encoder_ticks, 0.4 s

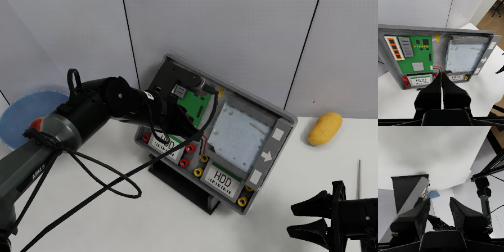R joints -8 95 -44 66 64 66, 279 -153 169, 12 82 -56, -92 30 24, 43. L joints -23 108 -91 -26 42 29, 449 57 240, 43 -49 -76, -64 -76 13, 0. Camera 28 19 774, 61 5 -79, 6 -100 -2
1961,3127,1552,2802,2772,2800,43,1783,3278,1010,1747,2525,2380,0

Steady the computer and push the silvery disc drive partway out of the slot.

1965,3251,1521,2910,2768,2884,42,1783,3279,1009,1747,2525,2380,0
